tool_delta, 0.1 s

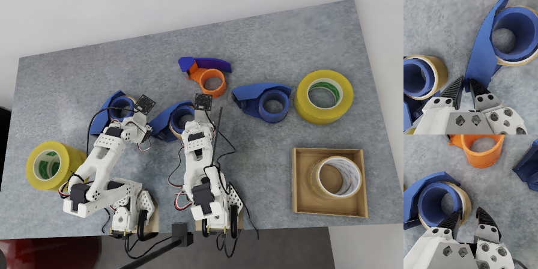R -122 662 203, -11 86 49, 98 19 -11, 22. L -265 640 195, 10 93 36, 81 13 -57, 4. Camera 700, -19 95 25, 98 19 0

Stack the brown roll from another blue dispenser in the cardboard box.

R509501509500504481501 L500500500500500500496
